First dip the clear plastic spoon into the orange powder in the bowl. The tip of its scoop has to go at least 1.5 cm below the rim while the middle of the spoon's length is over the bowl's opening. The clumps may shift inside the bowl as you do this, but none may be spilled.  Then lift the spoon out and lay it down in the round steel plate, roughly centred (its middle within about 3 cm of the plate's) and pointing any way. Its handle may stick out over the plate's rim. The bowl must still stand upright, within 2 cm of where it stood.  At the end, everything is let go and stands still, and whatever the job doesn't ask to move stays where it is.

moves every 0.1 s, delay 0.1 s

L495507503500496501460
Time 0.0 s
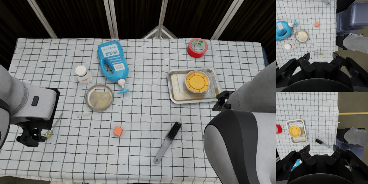C569 R559630274502600499496499400085e552545157 L433633277499600495494495400085e428545162

L490513505500492501460
L483523509500484502460
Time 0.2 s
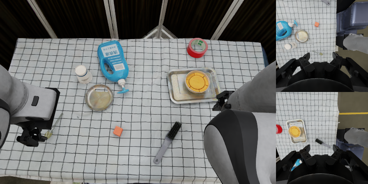C569 R559630274502600499496499400085e552545157 L433633277499600496495496400077e428545162

L476534511500478503462
L472543513499475504478
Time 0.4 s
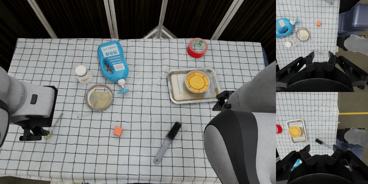C569 R559630274502600499496499400085e552545157 L431635279499600497502497400049e429545163

L471547513498474505487
L472548513497473506500
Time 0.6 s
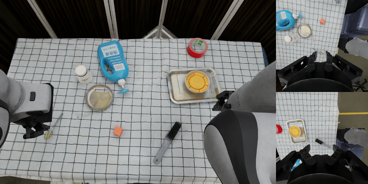C569 R559630274502600499496499400085e552545157 L428640280499600498515498401033e430543166

L473547513496473506500
L474547512496473506500
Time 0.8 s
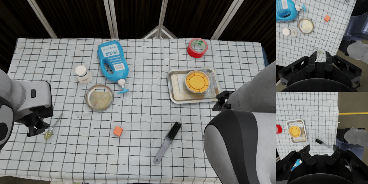C569 R559630274502600499496499400085e552545157 L424645282498600498529498404032e432541171

L475547512496474506500
L476548511496474506500
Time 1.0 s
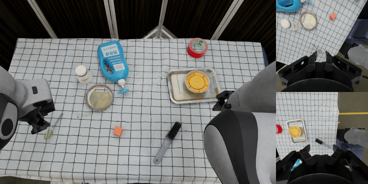C569 R559630274502600499496499400085e552545157 L421651284497600496542498409032e433540177

L477549510496474506500
L479549510496474506500
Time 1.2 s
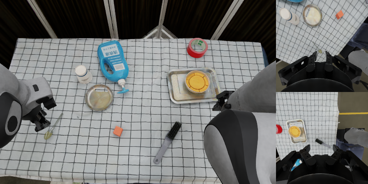C569 R559630274502600499496499400085e552545157 L418657286495600495553498415032e433538184

L480550510496474505500
L482550510496474505500
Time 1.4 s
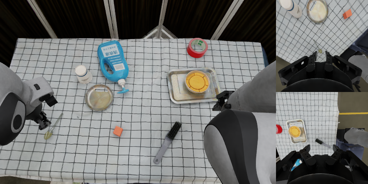C569 R559630274502600499496499400085e552545157 L415663287494600493564499423032e432537191

L483550510495474504500
L485551511495474504500
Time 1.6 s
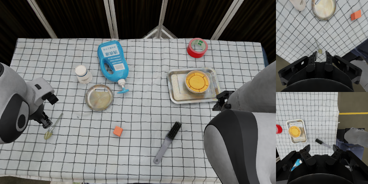C569 R559630274502600499496499400085e552545157 L413669287493599491574499433032e431537198

L487549511495475503500
L491540510496482503500
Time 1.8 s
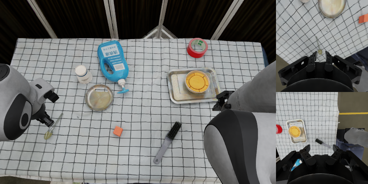C569 R559630274502600499496499400085e552545157 L411675288493599489582499443032e429538205

L493536508497487502500
L494531507497492502500
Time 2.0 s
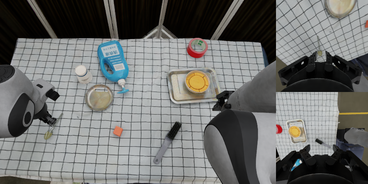C569 R559630274502600499496499400085e552545157 L410680289493599487587499450032e428538211

L495528506498494502500
L495522505498496502500
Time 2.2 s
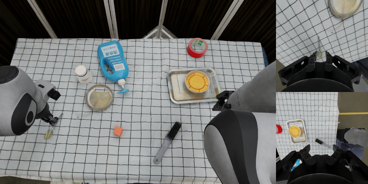C569 R559630274502600499496499400085e552545157 L410684289494599486589499455032e426539216

L496521504499497501500
L496519503
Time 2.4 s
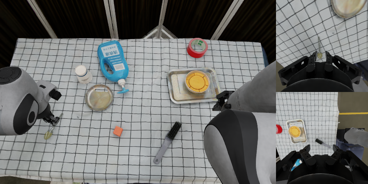C569 R559630274502600499496499400085e552545157 L410687290493599485590499457032e425540219

L495518503
L495518502
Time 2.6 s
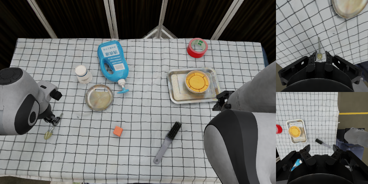C569 R559630274502600499496499400085e552545157 L410688290494599485591499458032e424541221

L495518502
L496518503
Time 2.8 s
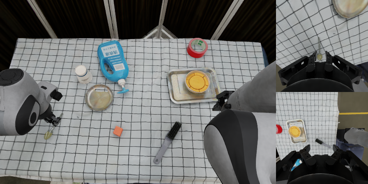C569 R559630274502600499496499400085e552545157 L410690290494599485591499458032e424541222

L496518503
L495515503
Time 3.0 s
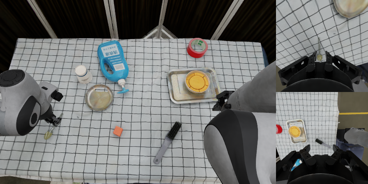C569 R559630274502600499496499400085e552545157 L410691290494599485591499458032e423542223

L495513502
L495510502
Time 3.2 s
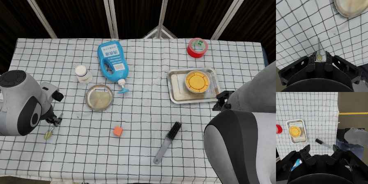C569 R559630274502600499496499400085e552545157 L410692290494599485591499458032e423542224

L495509502
L495508502
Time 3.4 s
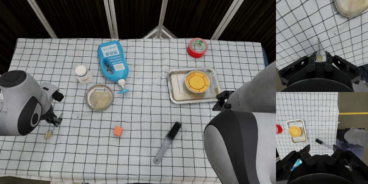C569 R559630274502600499496499400085e552545157 L410692290494599485591499458032e423542225

L495508502
L496508502
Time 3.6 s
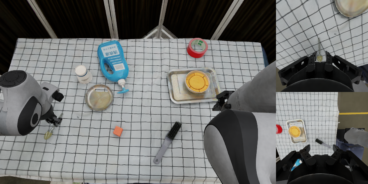C569 R559630274502600499496499400085e552545157 L409693290493599485591500458032e423542225

L497506501
L499504501
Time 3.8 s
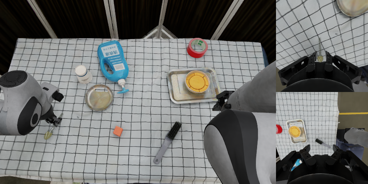C569 R559630274502600499496499400085e552545157 L409694290493599484591500458032e422543226

hold
hold
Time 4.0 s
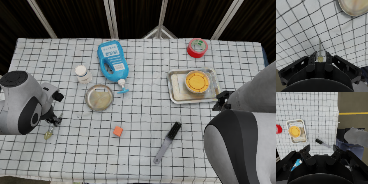C569 R559630274502600499496499400085e552545157 L408695291493598484591499458032e422543227

L500498500
L500497499
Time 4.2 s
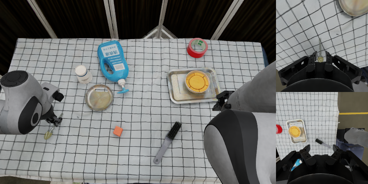C569 R559630274502600499496499400085e552545157 L408695291493598484591500458032e422543228

L500497499
L500498499
L500498499
L500498499
L500498499
L500498499
L500498499
L500498499
L500498499
L500498499
L500498499
L501498499
L501498499
L501499498
L501499498
